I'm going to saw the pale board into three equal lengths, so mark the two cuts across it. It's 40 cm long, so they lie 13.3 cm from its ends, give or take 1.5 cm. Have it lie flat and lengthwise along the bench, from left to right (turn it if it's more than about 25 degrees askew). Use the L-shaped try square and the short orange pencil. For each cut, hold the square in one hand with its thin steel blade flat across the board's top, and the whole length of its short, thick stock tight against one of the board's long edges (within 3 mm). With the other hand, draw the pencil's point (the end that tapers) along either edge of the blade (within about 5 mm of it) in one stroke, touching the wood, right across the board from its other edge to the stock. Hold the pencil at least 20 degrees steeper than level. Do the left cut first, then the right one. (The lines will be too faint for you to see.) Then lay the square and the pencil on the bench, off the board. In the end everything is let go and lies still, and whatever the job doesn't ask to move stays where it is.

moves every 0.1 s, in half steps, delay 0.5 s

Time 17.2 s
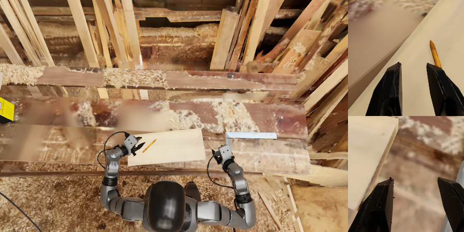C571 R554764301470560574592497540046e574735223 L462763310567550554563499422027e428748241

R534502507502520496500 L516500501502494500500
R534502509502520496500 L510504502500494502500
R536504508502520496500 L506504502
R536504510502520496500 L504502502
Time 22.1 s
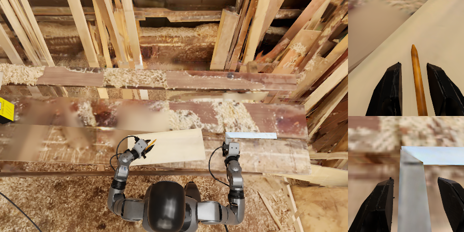C571 R573772310507552585600494495047e566746226 L472770309566548558566500425027e434754238

R498500500500500500474 L500504498498500500494
R498500500500500500474 L500504498498500502494
R500496500 L500498498
R500492500 L500494498
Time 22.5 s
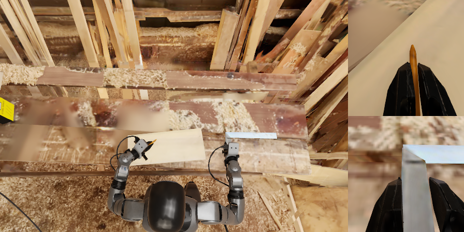C571 R572772310507553585600494495028e566746226 L473770309566547558566500425007e434754238

R500480500 L500482498
R502468500 L500470500
R504468502 L498470502
R506462506 L502462504506502498494
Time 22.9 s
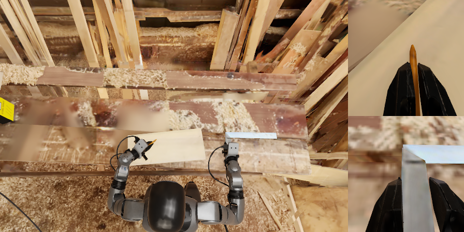C571 R572772310507553585600494495028e566746226 L473770309566547558566500425007e434754238

R506458508 L502458504506502498494
R506462508 L502462504506500498494
R504468508 L502470504
R506470508 L500474504506500498494
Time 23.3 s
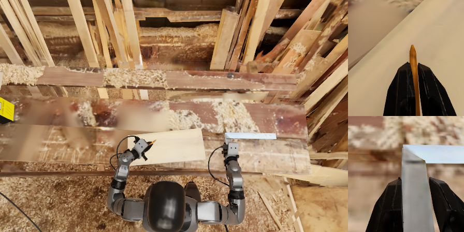C571 R571771309506555583600495496028e567745226 L472769308565551557566499425007e433753239

R506474508506502498490 L500476506506502498494
R506478508506502498490 L500480506506502498494
R506482508 L502482506506502498494
R506484508 L500486504
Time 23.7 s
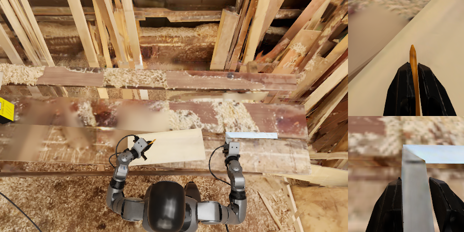C571 R571768309506555583600495496028e568744227 L472765308565551556566499425007e432752240

R506482508506500498490 L500486504506500498494
R506482508506500498490 L500486506506500498494
R504486508 L502488504
R502490506 L502492502
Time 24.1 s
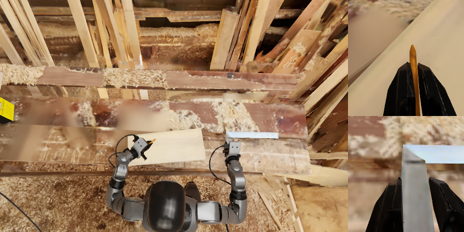C571 R571766309506555583600495496028e568744227 L472764308566550556566498425007e432752241

R500496502 L500496502
hold
hold
hold
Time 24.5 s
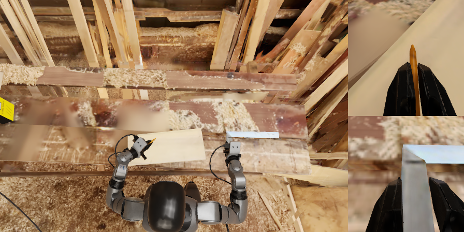C571 R572765309507554584600494496028e568744227 L472763308566549557566499425007e432752241

hold
R494500496500496500490 L500500502502502502494
R488500495500492500490 L498500502502506504494
R478498491500486500490 L498500504506510508494
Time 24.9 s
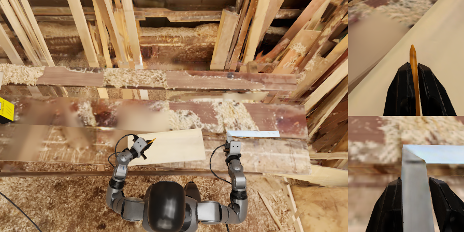C571 R572764310507553585600494496028e569744227 L473762308566548557566500424007e432752241

R470498489500484500490 L498502504506512510494
R465498488500482500490 L498502504509512512494
R470500491500484500490 L496502504506510510494
R470500491500482500490 L496500504506510510494
R470500489500482500490 L496500504508512510494
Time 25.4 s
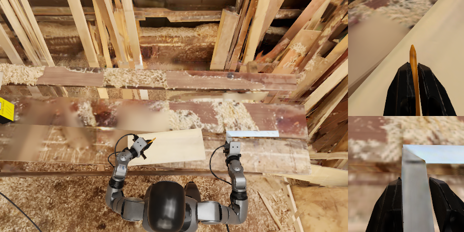C571 R571764309504553585600494498028e569743226 L473762309567548557564501423007e432752241

R467500485500482498490 L496500506509512512494
R465500488500482498490 L496502506509512512494
R468500489500482500490 L496500506509512512494
R469502487500482500490 L496502504509512512494
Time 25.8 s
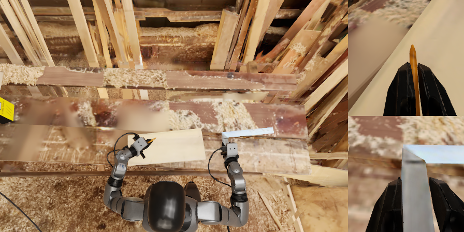C571 R566763308496553585600495508028e569742224 L472762309568549554558508419007e430750242

R469504485498482500490 L494500506509512512494
R467502485500480500490 L494500506509512512494
R465502486500480500490 L494500506509512512494
R469502487500482500490 L494500504508512510494
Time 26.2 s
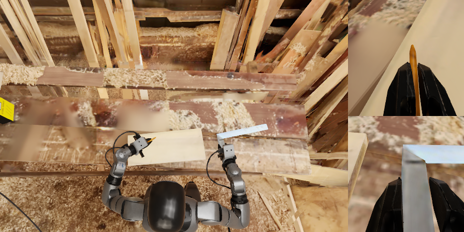C571 R560763306487552584598494519028e570741222 L472761310570551551551515415007e429748244

R469502487500482500490 L494500506508512510494
R469502487498482500490 L494498506509512512494
R467504485498482500490 L494498506509512512494
R467504483498482500490 L494500506509512512494
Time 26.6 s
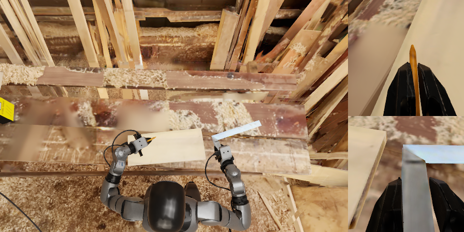C571 R555763303477552582595495530028e571739221 L472761311570552548543522413007e428746245

R469504485500482500490 L494500506509512512494
R469504485500482500490 L492500506509512512494
R467504485500482500490 L492500506509512512494
R467504483498482500490 L492498508511512512494
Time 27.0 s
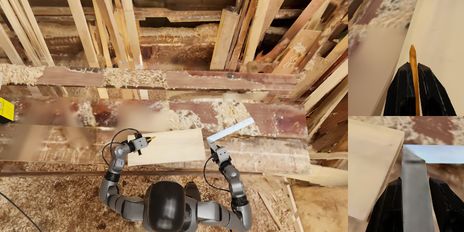C571 R549762301468552579591495541028e571738220 L471761312571554545535528411007e427745246

R467504483498480500490 L492498508511512512494
R469504485498482500490 L492498506509512512494
R469504485500482500490 L492498506509512512494
R467504485500482500490 L492498506509512512494
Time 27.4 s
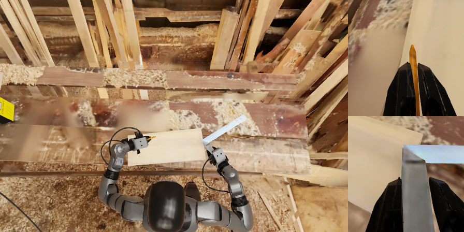C571 R544762299459552575586494550028e572737220 L471761313571556542526535410007e427744248

R465504486500482500490 L492498506509512512494
R465504484498482500490 L492498506509512512494
R469504485498482500490 L494500506508510510494
R469504485498482502490 L492500506508510510494
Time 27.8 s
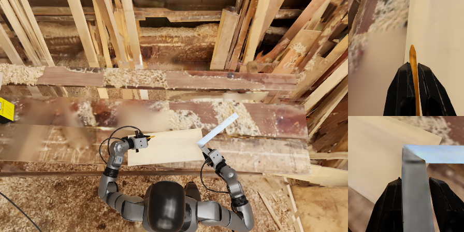C571 R539762297451552570580494560028e573736220 L470760314571558540517541410007e426742250

R467504485498482502490 L492498508509512512494
R467504483498482502490 L492498508511512512494
R465504484500480500490 L492498508511512512494
R469504485500482500490 L492500506508510510494
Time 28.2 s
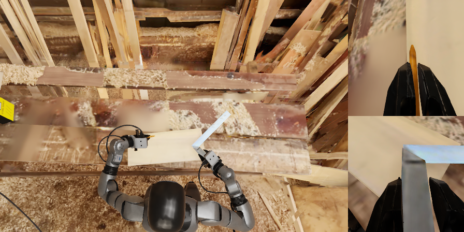C571 R533762295444552564573494568028e573736221 L470760314571560537507546411007e426741252

R467504485498482500490 L492498506508512510494
R467506483498482500490 L492498506509512512494
R465506482498480502490 L492498508509512512494
R467508481498482502490 L492498508509512512494
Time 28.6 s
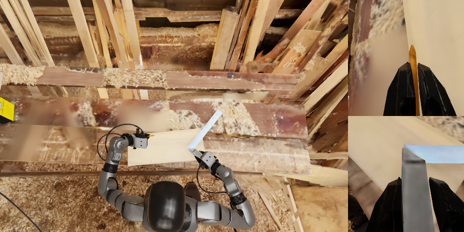C571 R528762293437552558565494576028e573736223 L469760315570562535497551414007e427740254

R469506483498484502490 L492500506508510510494
R469506485498484500490 L492500506508512510494
R467506483498480500490 L494498506508512510494
R465506482498480500490 L494498508511512512494
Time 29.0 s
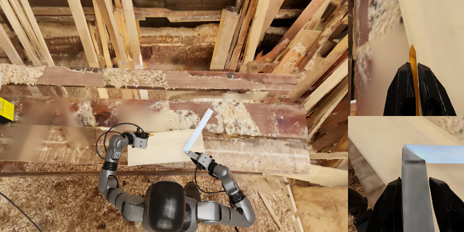C571 R522762290431551550555493583028e574736225 L469760316569565533488555417007e427739255

R467508479496480500490 L494500506509512512494
R469508483496484502490 L496500506508512510494
R469508483496482502490 L496500506508512508494
R467508483496482502490 L496500506508512508494
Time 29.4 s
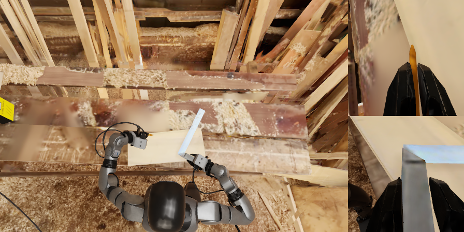C571 R517762288425551543546493588028e574736228 L468760317567567531478558421007e428738258

R465506484498482500490 L496500508508512510494
R465508482496482502490 L496500508508514510494
R469508481496484500490 L498500506508512510494
R469508481496482502490 L496502506508512510494
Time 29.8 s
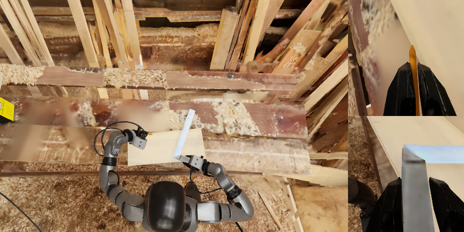C571 R512762286421551534536493593028e573737232 L467760318565570529468560427007e428737260

R467508483496482500490 L498502506508512510494
R465510482496480502490 L498500508508512510494
R465510482496482500490 L498502506508512510494
R469510483496484500490 L496502506508512508494
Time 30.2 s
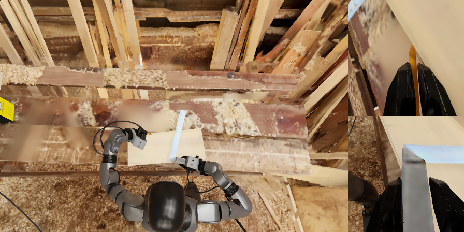C571 R506762284418551525525493597028e572738235 L466761319563572528459561433007e429736262

R469508483498484500490 L498502506506510506494
R473512485496484500490 L500500506506510506494
R475512487496486500490 L500500506506508506494
R475510487496488502490 L500498506506508504494
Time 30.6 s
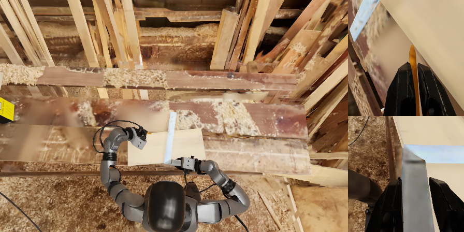C571 R501762281415551516514493599028e571739240 L466761320560575527450562439007e430734264

R475508487498488502490 L500498506506508504494
R477508489498488502490 L502498506506506504494
R482508491498490500490 L502498504504504502494
R484510493498492500490 L502498504502504502494
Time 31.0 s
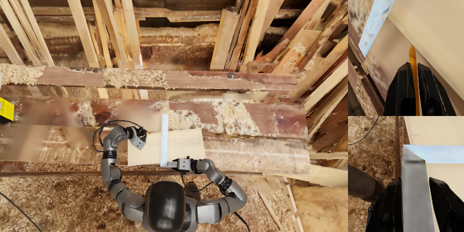C571 R497763279414551508504493600028e569741243 L465762320558577526443561445007e432733266

R486510495498492502490 L502496504
R486510495498494502490 L502496504502502500494
R486510495498494502490 L502496504504502500494
R486508495498494502490 L502496504
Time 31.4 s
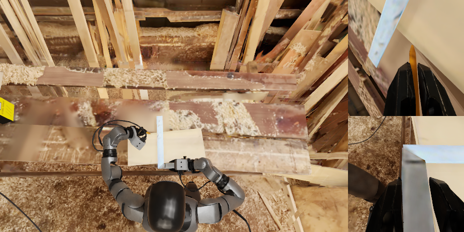C571 R494765278414551502498493600028e567742246 L464763321557578525439561449007e432732267

R488508497 L502498504
R490508498
R492508498
R492506500
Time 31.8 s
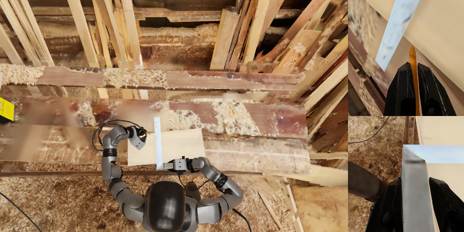C571 R492766278414551499495493600028e566743247 L464763321557579525438561451007e433732268

R492504502
R490502502
R490500504
R492500504
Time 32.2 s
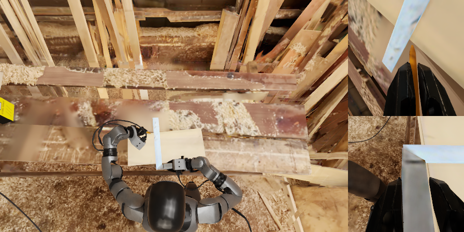C571 R492768278414551498493494600028e565743247 L465762321557578526437561452007e433732268

R492500502
R492500500
R492500498
R492500498
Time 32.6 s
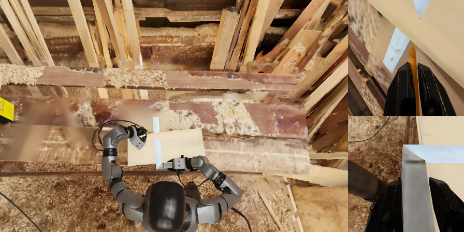C571 R491769279414551498493493600028e565743248 L465762321557578526437561452007e433732268

R492500498
R492500498
R494500498
hold
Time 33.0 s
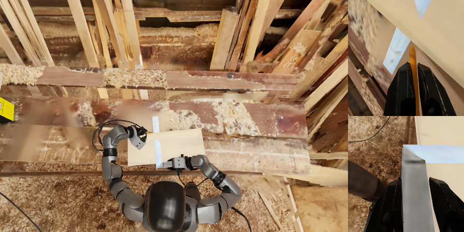C571 R491769280414551497493493600028e564744248 L465762321557578526437561452007e433732268

hold
hold
hold
L500502500
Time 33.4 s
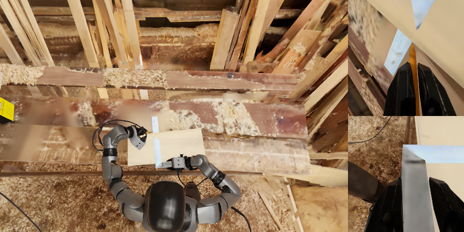C571 R491769280414550497493494600028e564744249 L465762321557578526437561452007e433732268

L502506502
L504514502
L504520502
L504524500
L502526498
L502520494
L500514490
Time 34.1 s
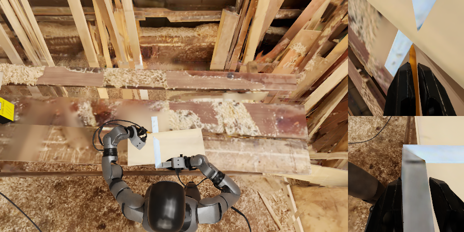C571 R490769280414550497493494600028e564744249 L465763322557578526437561452007e433732268

L501508480
L501508472
L502506464
L502506462
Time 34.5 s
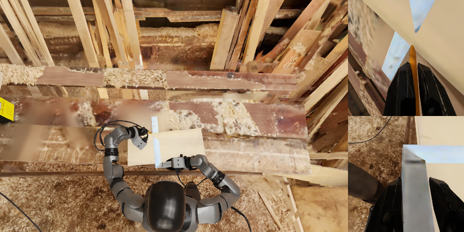C571 R490769280414550497493494600028e564744249 L466766322557578526438562452007e434733268

L503506466
L503506466
L502506464
L500506464
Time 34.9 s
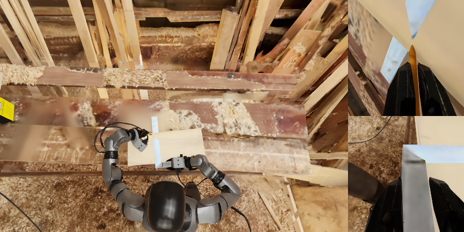C571 R490769280414550497493494600028e564744249 L467766320558577528439563453007e432735265

L502506464
L502506462
L500506464
L500506464
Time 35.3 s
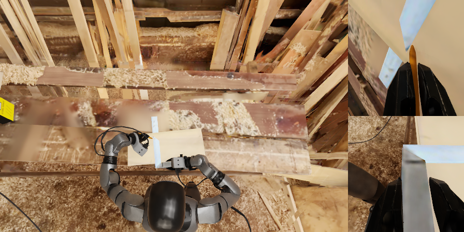C571 R490769280414550497493494600028e564744249 L467766314558577527438563453007e429737260

L500506464
L501506466
L500506464
L500506462
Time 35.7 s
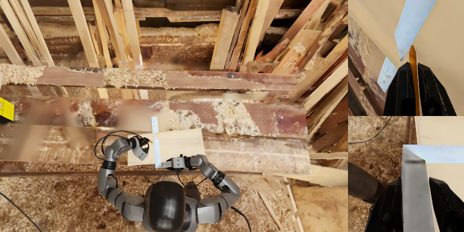C571 R490769280414550497493494600028e564744249 L468766309558577528439563453007e426738255

L500506464
L500506464
L500506462
L498506464
